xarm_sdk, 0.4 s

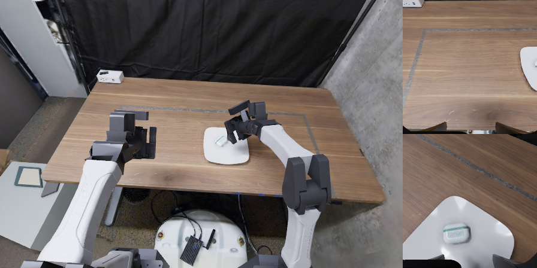R 524 -110 100, 58 43 -69, 61 -79 2, 73. L 332 248 225, 71 1 -70, 0 -100 -1, 73. Camera -54 44 826, 62 0 -78, 4 -100 3
right.set_servo_cartesian([523.9, -109.6, 99.6, 178.3, -46.2, 38.7])
right.set_gripper_position(839)
left.set_servo_cartesian([332.0, 248.4, 225.2, -179.0, -45.3, -0.8])
left.set_gripper_position(841)

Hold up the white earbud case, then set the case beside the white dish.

right.set_servo_cartesian([527.1, -91.8, 68.7, 181.2, -43.4, 42.1])
left.set_servo_cartesian([331.9, 248.5, 225.2, -179.0, -45.3, -0.8])
